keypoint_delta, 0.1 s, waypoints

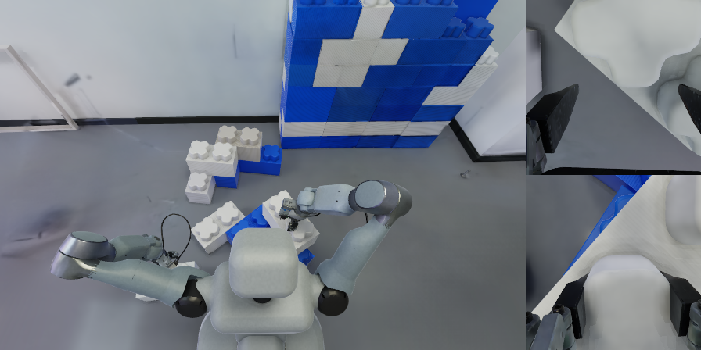R 149 1192 481, -17 99 3, 22 1 98, 52. L -452 1339 321, 1 100 1, -63 1 -78, 81. Camera 1595, 1 84 55, 100 -1 0

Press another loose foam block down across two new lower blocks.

R464498519510501540488500460 L492508495495500497502501503
